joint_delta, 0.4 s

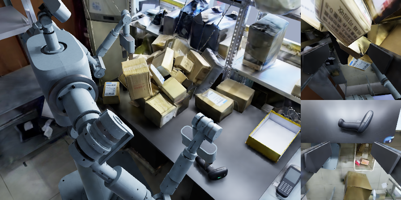R joints 122 -64 -86 -114 34 132 -2, 400 -420 192, 20 3 -98, 21 -98 1, 88. L joints -120 -88 102 -112 -12 142 -18, 464 414 221, -2 0 -100, -1 -100 0, 88. Camera -76 -810 1089, 37 63 -68, 86 -50 0

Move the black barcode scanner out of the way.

R576540380648581436216499 L500500500500500500500499
